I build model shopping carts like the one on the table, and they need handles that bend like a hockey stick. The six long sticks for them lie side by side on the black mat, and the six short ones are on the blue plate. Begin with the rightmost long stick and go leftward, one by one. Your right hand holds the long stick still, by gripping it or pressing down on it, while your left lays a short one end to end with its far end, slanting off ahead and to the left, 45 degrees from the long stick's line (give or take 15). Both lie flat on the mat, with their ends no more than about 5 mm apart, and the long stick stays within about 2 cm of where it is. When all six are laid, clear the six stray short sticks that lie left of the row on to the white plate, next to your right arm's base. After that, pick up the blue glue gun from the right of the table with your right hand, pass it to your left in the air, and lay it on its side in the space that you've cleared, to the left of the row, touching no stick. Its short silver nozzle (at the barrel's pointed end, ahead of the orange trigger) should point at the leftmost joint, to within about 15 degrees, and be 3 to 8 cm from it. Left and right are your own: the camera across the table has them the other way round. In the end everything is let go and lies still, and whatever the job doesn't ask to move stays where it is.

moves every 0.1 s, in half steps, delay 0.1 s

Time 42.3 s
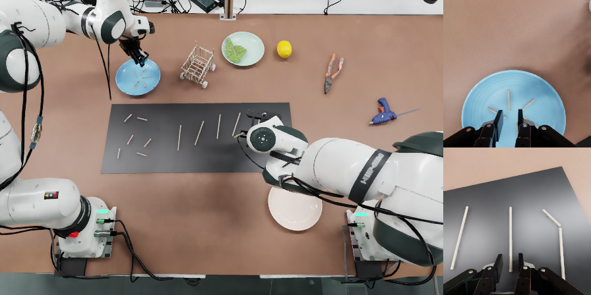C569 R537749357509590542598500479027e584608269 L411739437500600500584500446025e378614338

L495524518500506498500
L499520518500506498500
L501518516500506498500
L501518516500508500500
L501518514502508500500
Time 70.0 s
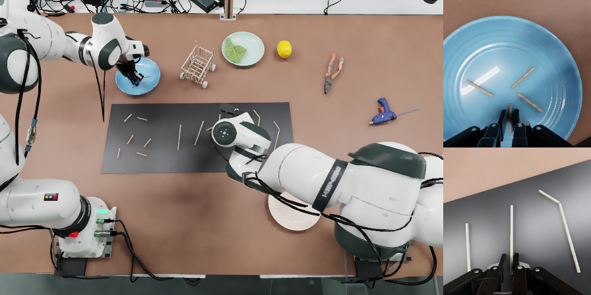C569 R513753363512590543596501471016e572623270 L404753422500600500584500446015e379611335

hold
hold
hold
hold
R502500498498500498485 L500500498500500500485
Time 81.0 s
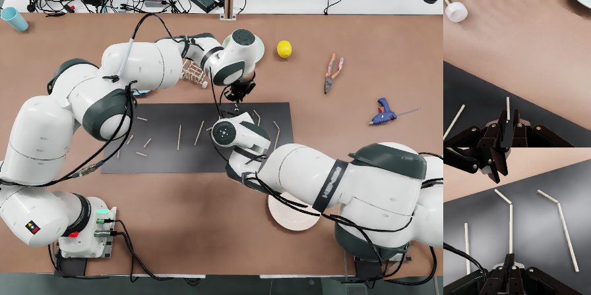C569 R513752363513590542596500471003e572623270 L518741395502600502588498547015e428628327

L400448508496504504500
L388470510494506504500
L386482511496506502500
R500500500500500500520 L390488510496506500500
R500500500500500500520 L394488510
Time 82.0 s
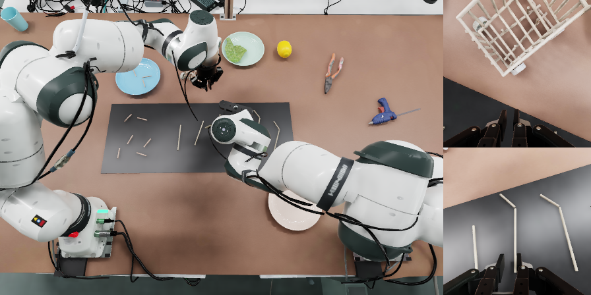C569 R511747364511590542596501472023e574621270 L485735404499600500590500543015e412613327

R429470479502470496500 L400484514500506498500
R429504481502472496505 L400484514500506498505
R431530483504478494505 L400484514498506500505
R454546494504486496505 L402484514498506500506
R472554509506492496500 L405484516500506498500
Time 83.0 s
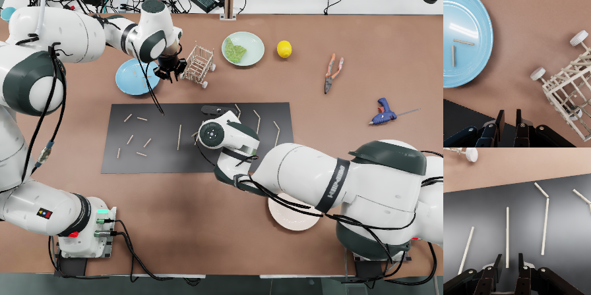C569 R498747359505591542599499489027e573623271 L447735415499600500592501540021e398606326

R488518510 L409484516500506498500
R488518510 L409484516500508498500
R490518510 L409484518500506500500
R492514508 L409488518502506500500
R494508506 L411490518502506498500
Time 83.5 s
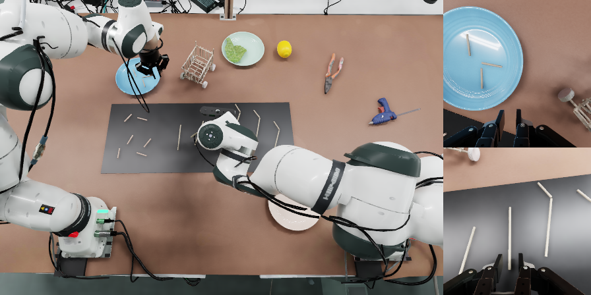C569 R497749359505590543599500490027e571624271 L431735419499600500593501538021e392605327

R498500504 L415502515500506498500
R500494502 L420508513500506498500
R502490500 L442508508
R504492496 L464518507
R504494494 L482528505
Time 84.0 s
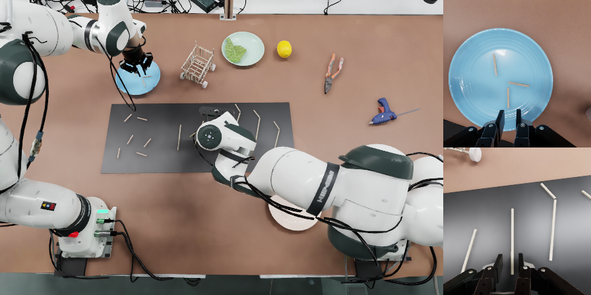C569 R496750361505589544599500490027e570627271 L415736423499600500593501536021e388604328

R504496492 L492534504
R506496492 L494536506
R506498492 L494530506
R508498494 L496526508
R508498496 L498522508
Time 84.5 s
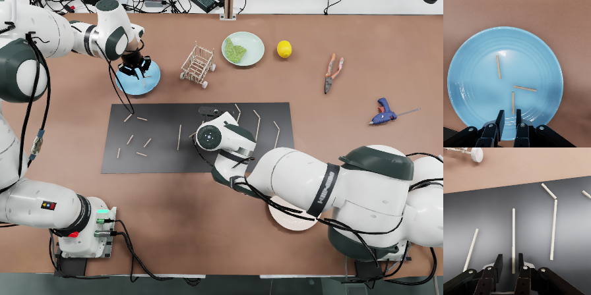C569 R495749360504589545600500490027e570627270 L413741423499600500593501536021e387606329

R510498498 L500520508
R510498496 L502518508
R508498496 L502518508
R506498494 L500520508
R504498494 L500514508
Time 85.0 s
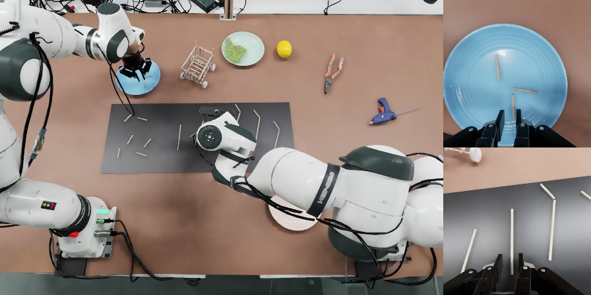C569 R496750361505589545599500490027e570626270 L413745423499600500593500536021e387607331

R502496496 L500510508
L500506508
L500504508
L500502508
L500502508
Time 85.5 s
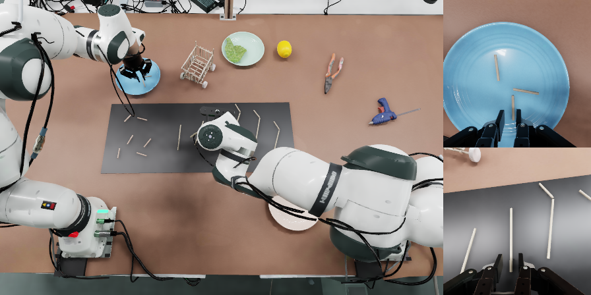C569 R497749360505590544599500490027e571626270 L413746423500600500594500535021e388608332

L502502508
L502502506
L504502506
L504500504
L504500502
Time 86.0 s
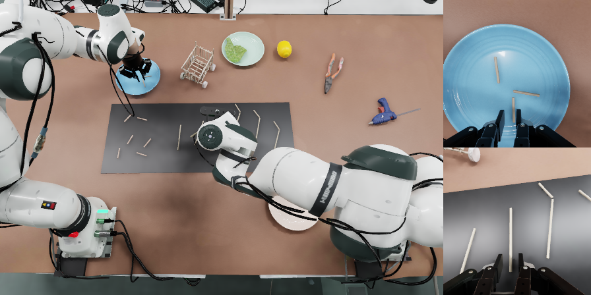C569 R497749360505590544599500490027e571625270 L412746424500600500594500535021e387608332

L504500500
hold
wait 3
R498506502 L500508498
R498510502 L500516498
R498514502 L498522500
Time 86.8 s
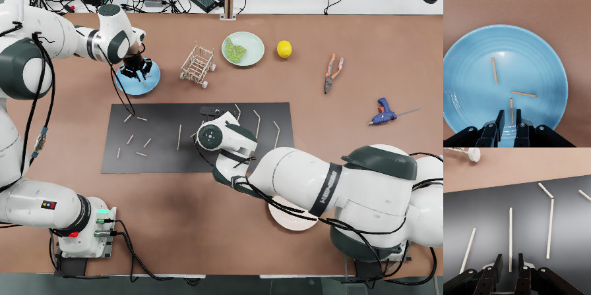C569 R497749360505590544599500490027e571625270 L413747424500600500594500534021e387609333

R498518502 L500526502
R498518504 L500522504
R498520506 L500520506
R496520508 L500516506
R496522510500500502488 L498514506
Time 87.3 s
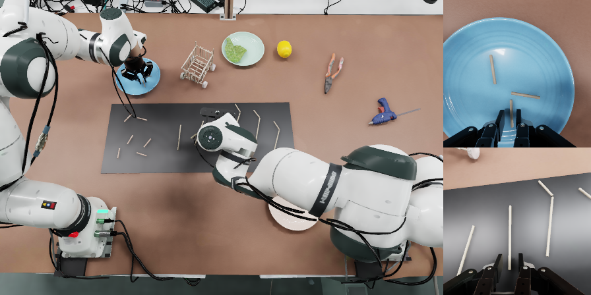C569 R497750359505590543599499490027e571626270 L413751423500600499594500534021e388611334

R494522510502500502488 L498512504
R494520512502500502489 L498510504502498500494
R492520512 L498508504502498502494
R492518512 L498506504502498502494
R492516512 L498506504
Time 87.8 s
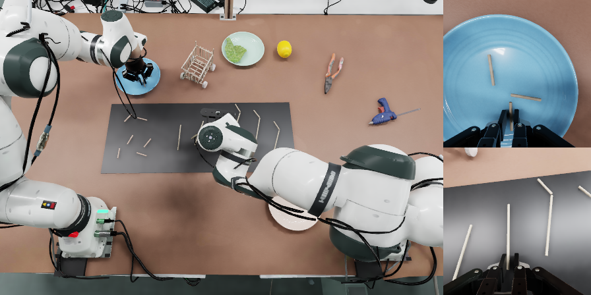C569 R497751359505590543599499490015e571626270 L413752423500600499594500535015e388612335

R490516512 L498504506
R490514512 L498504506
R490514512 L498502506
R490510510 L498502504
R490506506 L498502504
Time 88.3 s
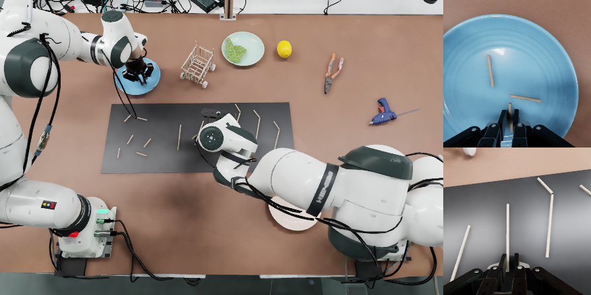C569 R498752360505590543599500490015e570627270 L413753424500600499594500535015e388612336

R490502504
R492502502
R494502500
hold
hold
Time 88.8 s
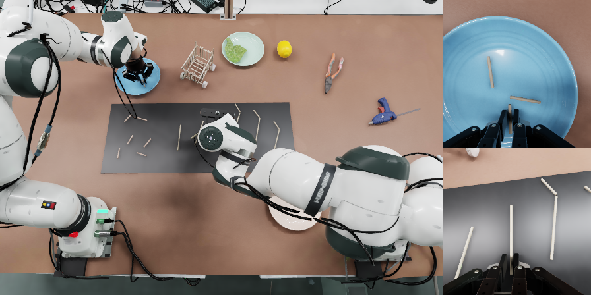C569 R496753360504590544600501490016e569628271 L413753424500600500594500535015e388612336

hold
hold
hold
hold
hold
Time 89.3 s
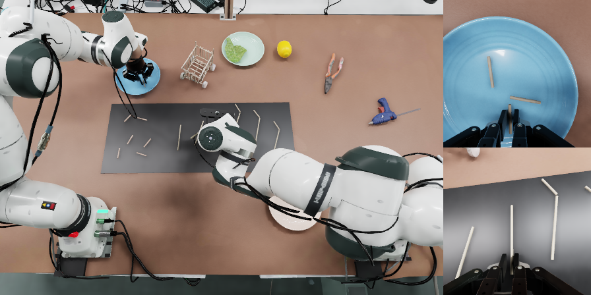C569 R496753360504590544600501490016e569628271 L413753424500600500594500535015e388612336

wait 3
R502502498500500498485 L498502498500500500485
R502502498500500498485 L498502498500500500485
R502502498500500498486 L498502498500500500486
hold
hold
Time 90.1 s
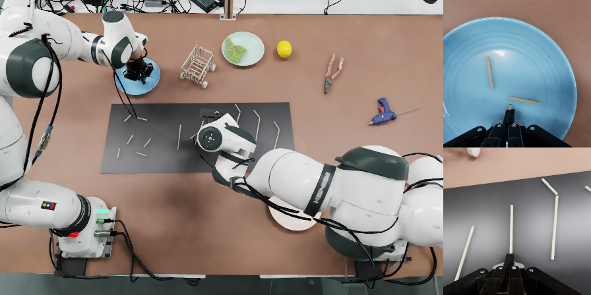C569 R496753360504590544600500490003e569628270 L413753424499600500594500535003e388612335

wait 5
L498474498
L498448498
R504500500 L502420496
R504498500 L506394494
L523380485
L539376476
L565398465498496498497
L582422455498492498497
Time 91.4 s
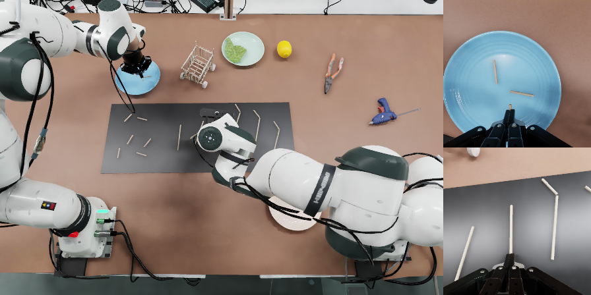C569 R496753360504590544600500490003e569628270 L414741425499600501593501536003e388607331

L594448446498490498497
L598464442498490498497
L596470442498490498497
L592470444498490498497
L588468446498490498497
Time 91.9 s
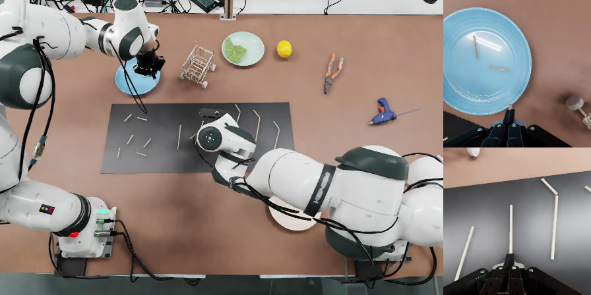C569 R496753360504590544600500490003e569628270 L431737419499600501591501542003e393605327

L588466448498490498497
L588466448498490498497
L588466448500490498497
L588466450500492498497
L590468450500492498497
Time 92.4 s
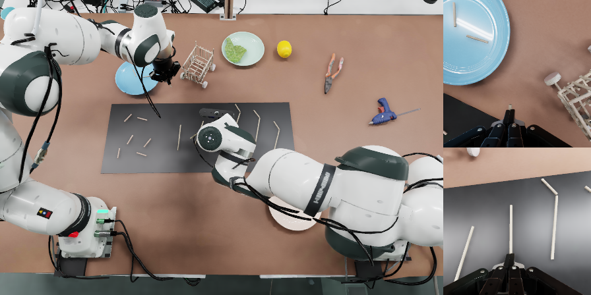C569 R496753360504590544600500490003e569628270 L447737411499600500588500548003e398605325

L590468454500490500497
L590468456500490500497
L593468460500490500497
L593470462500492500497
L593472464498492500497
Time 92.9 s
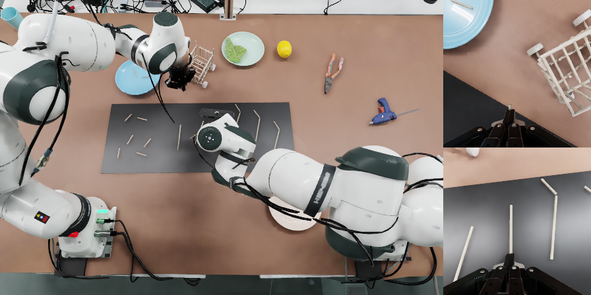C569 R496753360505590544600500490003e569628270 L462736403500600501584500554003e403605322

L595476466498490500497
L597480468498490500497
L599484468498490500497
L597492468498492500497
L597500468498492500497
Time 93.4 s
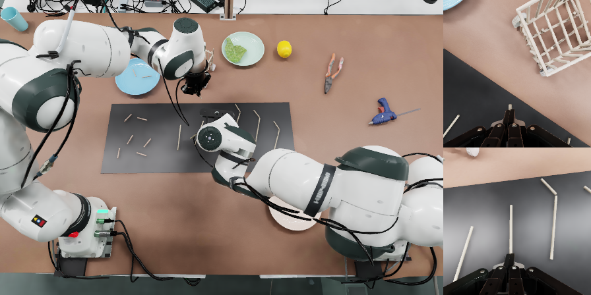C569 R496753360505590544599500490003e569628270 L478735396500600501580499559003e409606321

L589516470498494500497
L583530475496494500497
L561522486
L546528494
L532528503
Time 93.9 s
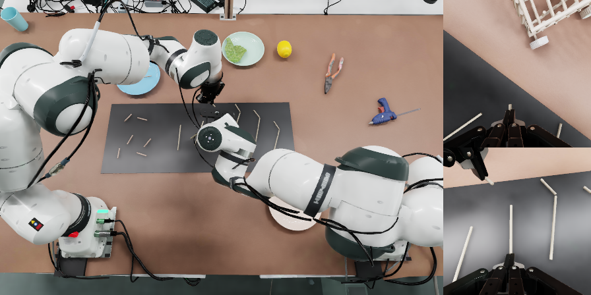C569 R496753360505590544599499490003e569628270 L490741390500600500578500563003e416611322

L526526503
L526516505
L524512503
L524506505
L522504505
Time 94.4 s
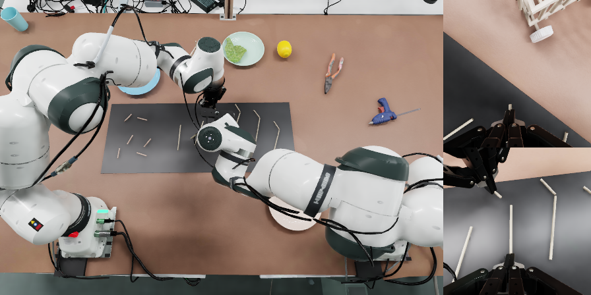C569 R497753360505590544599499490003e569628270 L492749390499600499578501563003e418615325

L522498505
L522496505
L520498505
L520494505
L520494505
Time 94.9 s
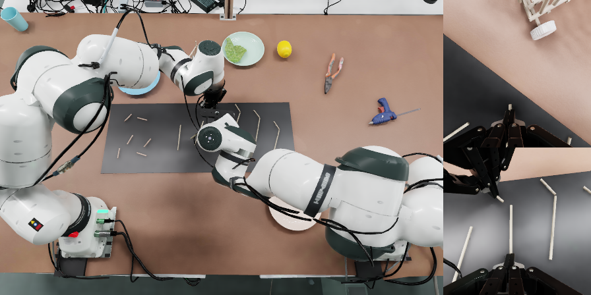C569 R497753360505590544599499490003e569628270 L492752390499600499578501563003e419617326

L520494505
L520492507
L520490507
L520488507
L520486507
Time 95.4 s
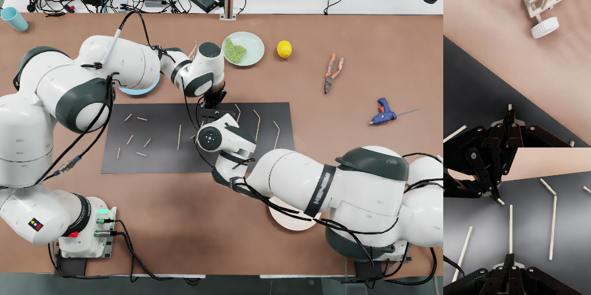C569 R497753360505590544599499490003e569628270 L492754390500600498578501563003e420618326

L518484505
L516486505
L510490502
L504494500
hold
